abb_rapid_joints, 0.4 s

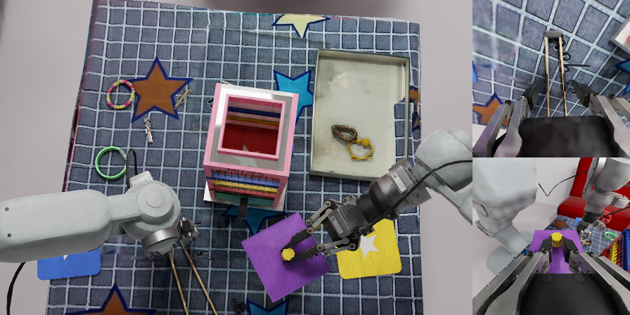R joints -12 24 -47 102 45 15 -75, 231 -81 224, -46 79 -40, 87 50 0, 20. L joints 5 -42 69 -115 -150 -8 -70, 258 134 15, -10 -4 -99, 42 -91 -1, 62. Camera 137 3 1155, 27 1 -96, 4 -100 0
T_ROB_R: MoveAbsJ [-11.9,23.9,-47.1,102.0,45.2,15.0,-75.2], vmax, fine, tool0;
T_ROB_R: g_MoveTo 19.9;
T_ROB_L: MoveAbsJ [4.8,-41.8,68.8,-115.4,-150.3,-7.7,-69.7], vmax, fine, tool0;
T_ROB_L: g_MoveTo 61.7;

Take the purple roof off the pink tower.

T_ROB_R: MoveAbsJ [-14.7,28.8,-49.1,95.4,41.5,20.1,-74.4], vmax, fine, tool0;
T_ROB_R: g_MoveTo 0.0;
T_ROB_L: g_MoveTo 61.5;
